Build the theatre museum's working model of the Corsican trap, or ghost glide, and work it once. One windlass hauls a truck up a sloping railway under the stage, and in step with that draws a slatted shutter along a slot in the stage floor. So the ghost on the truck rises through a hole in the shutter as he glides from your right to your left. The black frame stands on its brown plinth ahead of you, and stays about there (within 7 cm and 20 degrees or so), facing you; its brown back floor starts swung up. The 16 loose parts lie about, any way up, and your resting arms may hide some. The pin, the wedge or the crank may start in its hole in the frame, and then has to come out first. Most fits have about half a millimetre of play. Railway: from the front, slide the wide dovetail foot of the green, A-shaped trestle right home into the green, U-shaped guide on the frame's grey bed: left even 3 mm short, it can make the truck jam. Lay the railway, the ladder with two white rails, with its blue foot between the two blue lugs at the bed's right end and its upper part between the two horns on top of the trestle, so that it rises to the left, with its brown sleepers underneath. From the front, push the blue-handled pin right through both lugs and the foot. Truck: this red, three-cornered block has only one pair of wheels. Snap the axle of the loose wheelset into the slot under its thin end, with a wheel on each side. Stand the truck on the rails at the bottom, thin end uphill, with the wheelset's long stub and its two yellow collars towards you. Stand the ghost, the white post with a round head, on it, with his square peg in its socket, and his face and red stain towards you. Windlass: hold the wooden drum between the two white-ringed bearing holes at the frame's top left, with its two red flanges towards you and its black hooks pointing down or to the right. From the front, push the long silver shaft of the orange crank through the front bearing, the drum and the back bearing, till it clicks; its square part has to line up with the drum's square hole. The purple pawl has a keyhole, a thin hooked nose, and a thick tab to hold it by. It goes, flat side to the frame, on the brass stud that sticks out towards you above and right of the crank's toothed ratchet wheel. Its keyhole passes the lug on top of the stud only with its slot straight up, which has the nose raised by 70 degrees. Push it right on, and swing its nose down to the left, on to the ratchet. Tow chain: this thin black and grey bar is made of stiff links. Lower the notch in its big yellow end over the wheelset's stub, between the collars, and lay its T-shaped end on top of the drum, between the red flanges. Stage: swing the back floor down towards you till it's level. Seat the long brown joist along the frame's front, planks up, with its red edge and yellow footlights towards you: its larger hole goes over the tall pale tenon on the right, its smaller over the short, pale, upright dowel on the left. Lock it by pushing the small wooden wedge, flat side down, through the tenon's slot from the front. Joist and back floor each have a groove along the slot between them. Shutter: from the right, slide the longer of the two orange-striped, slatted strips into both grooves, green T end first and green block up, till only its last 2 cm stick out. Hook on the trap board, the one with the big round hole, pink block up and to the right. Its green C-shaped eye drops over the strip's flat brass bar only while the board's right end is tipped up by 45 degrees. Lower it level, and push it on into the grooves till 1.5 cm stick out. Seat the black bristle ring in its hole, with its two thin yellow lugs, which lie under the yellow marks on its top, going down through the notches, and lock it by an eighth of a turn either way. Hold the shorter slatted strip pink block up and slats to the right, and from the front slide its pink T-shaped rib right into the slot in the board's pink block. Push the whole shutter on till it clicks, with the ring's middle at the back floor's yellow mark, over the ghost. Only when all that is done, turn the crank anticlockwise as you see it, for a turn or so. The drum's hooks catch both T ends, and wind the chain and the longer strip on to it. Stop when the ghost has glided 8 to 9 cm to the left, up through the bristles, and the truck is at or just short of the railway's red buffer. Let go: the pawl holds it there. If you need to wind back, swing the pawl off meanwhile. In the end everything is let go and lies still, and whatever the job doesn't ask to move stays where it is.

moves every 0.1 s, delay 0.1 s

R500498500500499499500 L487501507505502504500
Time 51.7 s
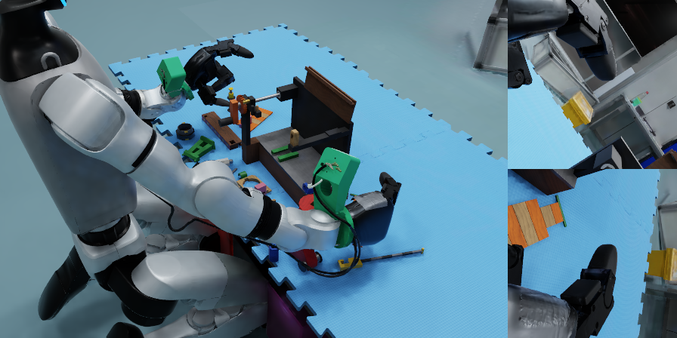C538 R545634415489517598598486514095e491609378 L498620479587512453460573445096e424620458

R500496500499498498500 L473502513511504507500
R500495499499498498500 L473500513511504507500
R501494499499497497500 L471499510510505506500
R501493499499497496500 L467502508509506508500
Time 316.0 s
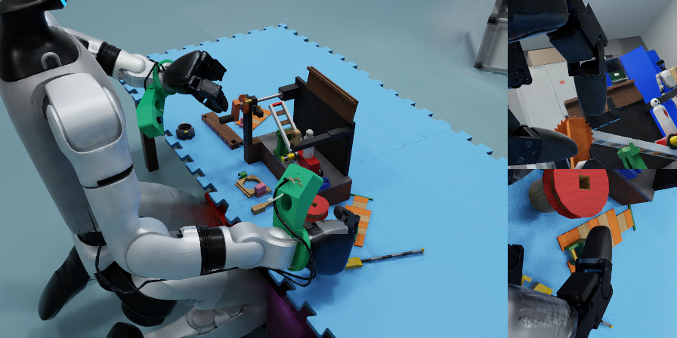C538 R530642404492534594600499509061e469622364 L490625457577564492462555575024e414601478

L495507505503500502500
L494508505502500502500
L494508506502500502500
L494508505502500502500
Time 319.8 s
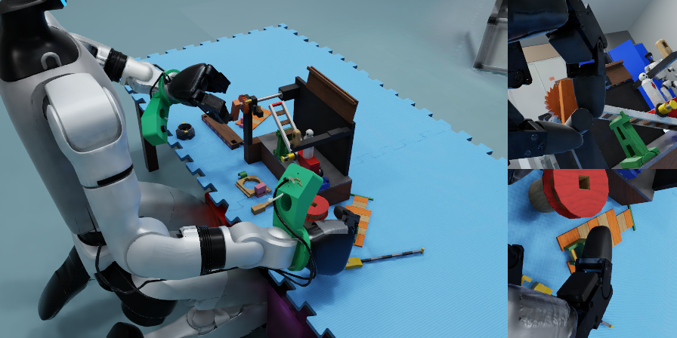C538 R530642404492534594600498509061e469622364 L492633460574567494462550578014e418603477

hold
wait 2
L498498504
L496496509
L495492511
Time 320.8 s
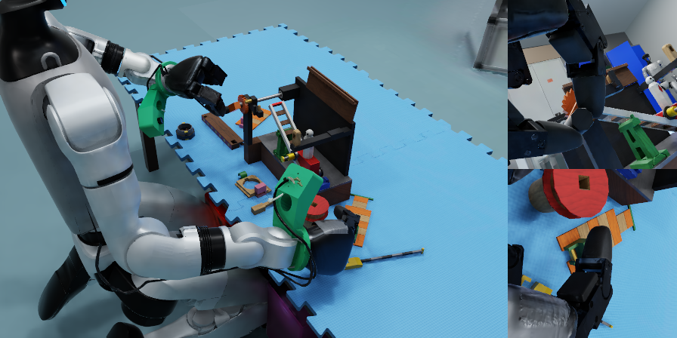C538 R530642404492534594600498509061e469622364 L489629463574567494462549579014e416600479

L500483504
L502482501
L503481499
L504481496
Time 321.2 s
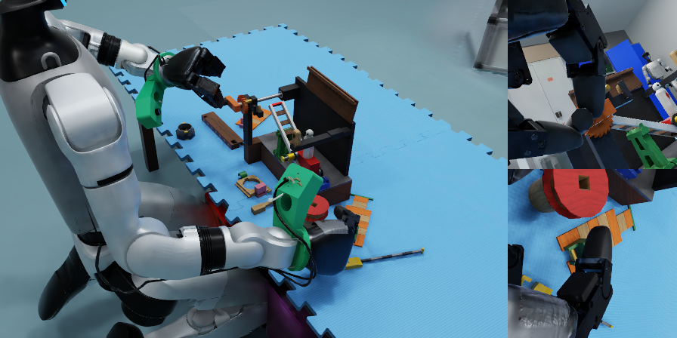C538 R530642404492534594600498509061e469622364 L489625464573568494461548579014e414597480

L506481493
L507483490
L509484487498501498490
L509486486497501497490
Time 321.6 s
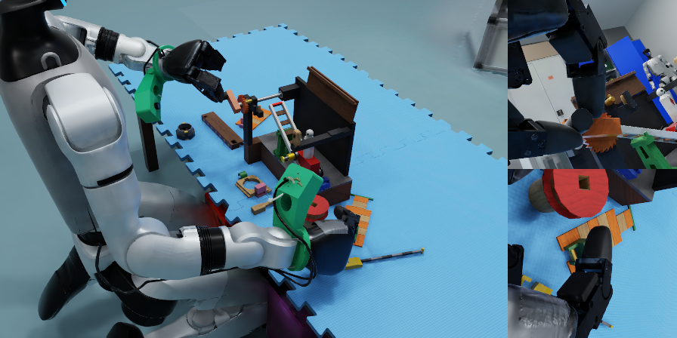C538 R530642404492534594600498509061e469622364 L490621462573569496460547579014e414596480

L508490488498501498490
L507496491
L505499495
L503500498
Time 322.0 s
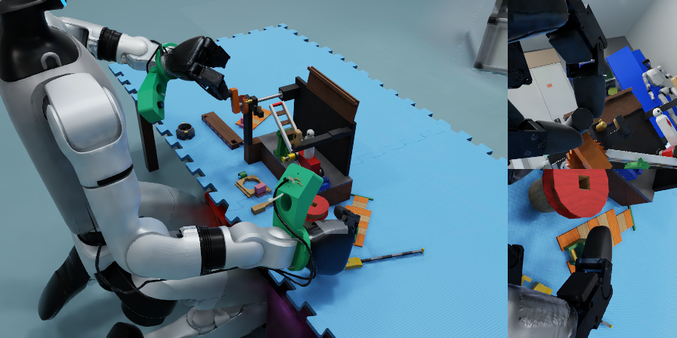C538 R530642404492534594600498509061e469622364 L492618457575566492464550579014e416597480

L501501501
L501501503
L501501503
L501501503
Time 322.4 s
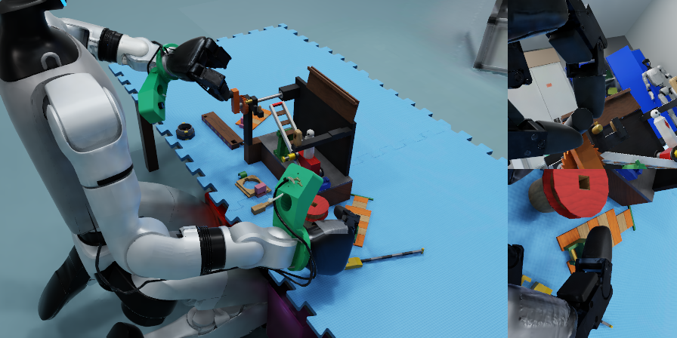C538 R530642404492534594600498509061e469622364 L492618457574566492464550579014e416597480

L501501503
L501501503
L500501503
L500500503
L500500502
L500500502
L500500502
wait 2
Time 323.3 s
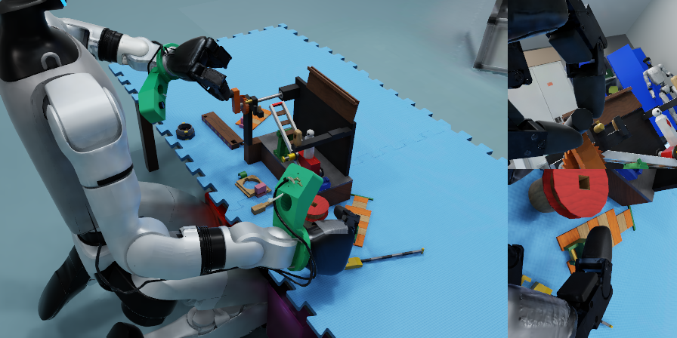C538 R530642404492534594600498509061e469622364 L492618458574567493463550578014e416597480

hold
L500500500499500500514
L500500500500500500514
L500500500500500500510
L500499498500501499506
